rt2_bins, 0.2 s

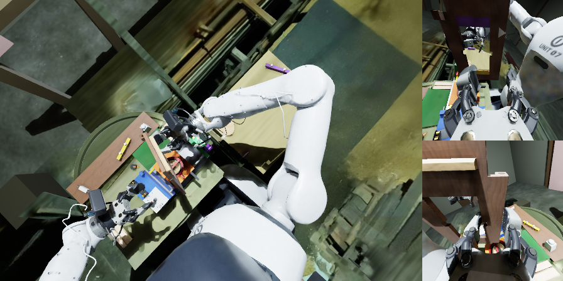R 402 -64 412, 27 96 10, 90 -22 -37, 45. L 314 67 438, -21 -98 -1, -89 19 42, 60. Camera 231 -151 1132, 7 -8 -99, -73 -68 0

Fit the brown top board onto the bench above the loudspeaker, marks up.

0 131 132 127 134 129 126 255 128 128 128 128 128 128 127
